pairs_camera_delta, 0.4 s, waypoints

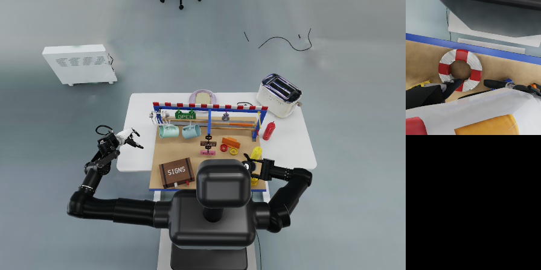R 100 264 1286, 13 60 79, -98 19 1, 29, tips -44 118 188, -51 175 199, -51 123 149, -71 125 142, -93 128 136. L -328 38 1172, 73 33 60, -36 -55 75, 89, tips -1 111 174, -4 221 178, 17 140 131, 32 150 122, 53 158 115. Camera 1299, 0 -51 -86

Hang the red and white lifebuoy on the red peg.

R: position x=-5 y=+0 z=+4 rotation rx=+1.0 ry=+0.5 rz=-2.1 grip=-2 thumb thumb_x=+0 thumb_y=+0 thumb_z=+0 index index_x=+0 index_y=+0 index_z=+0 | L: rotation rx=+0.1 ry=-0.1 rz=+0.1 grip=+4 index index_x=+0 index_y=+0 index_z=+0
